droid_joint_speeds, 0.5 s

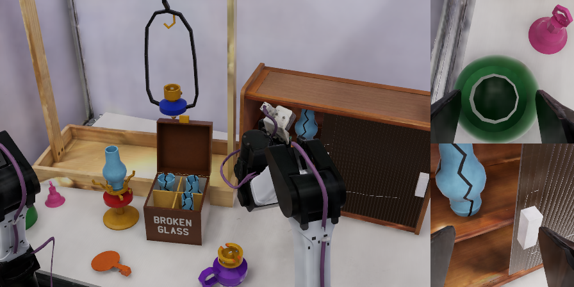R joints 33 106 53 64 61 -11, 453 -185 217, 89 -46 8, -46 -89 1, 75. L joints 61 65 25 -5 42 34, 215 490 90, 84 14 -52, 16 -99 0, 64. Camera -545 -301 884, 79 26 -55, 31 -95 0

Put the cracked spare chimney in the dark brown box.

[0.00, 0.00, 0.00, 0.00, 0.00, 0.00, 0.14, -0.01, 0.00, 0.00, 0.01, 0.00, 0.00, 0.55]
